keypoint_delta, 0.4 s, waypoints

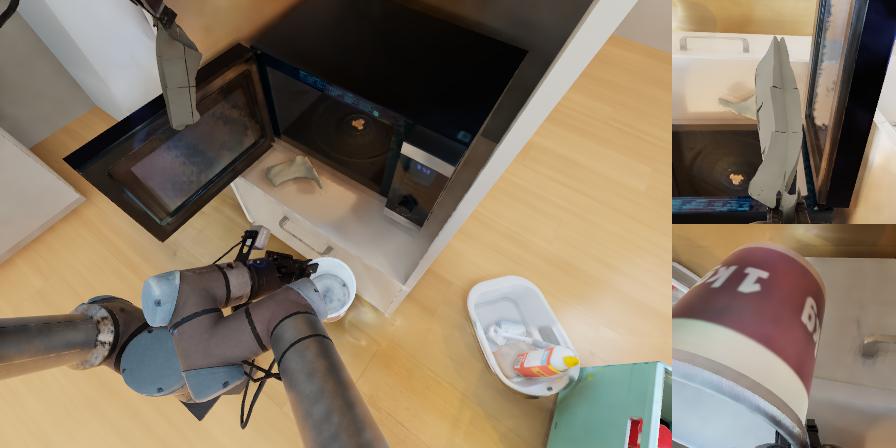R -54 650 242, 67 62 41, -67 27 69, 11. L -249 253 478, 28 88 38, -80 0 59, 9. Camera 1094, 0 88 47, 100 0 0

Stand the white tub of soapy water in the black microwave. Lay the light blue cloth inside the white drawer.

R462405600488502516501496500 L499496501506500493492500504
